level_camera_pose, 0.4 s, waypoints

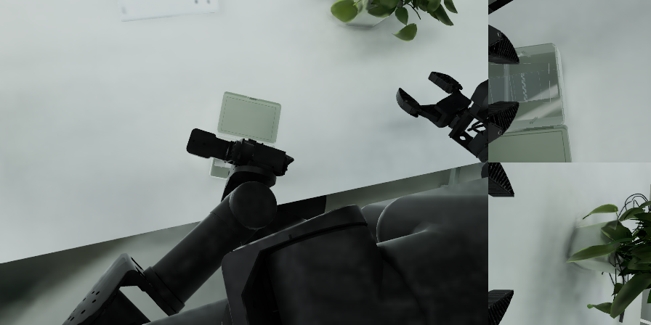R 606 769 245, -36 59 72, 89 1 45, 105. L 118 777 16, -1 100 0, 29 1 96, 46. Camera 857, 17 98 2, 99 -17 0
R652692311464559572589501545105 L530694254499600500529501596046

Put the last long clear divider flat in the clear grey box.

L536695255500600499517501598036
